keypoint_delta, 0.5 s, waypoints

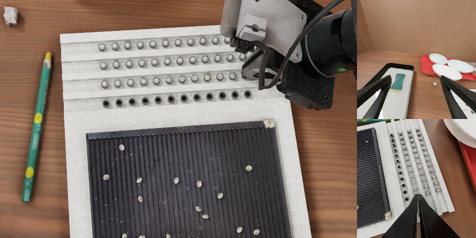R 133 695 298, -55 83 11, 18 -1 98, 5. L -254 552 242, -3 9 100, 99 -11 4, 95. Camera 730, 7 94 33, 100 -7 0

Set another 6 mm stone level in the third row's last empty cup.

R503500499492494503491495495 L500500500500500500500500500
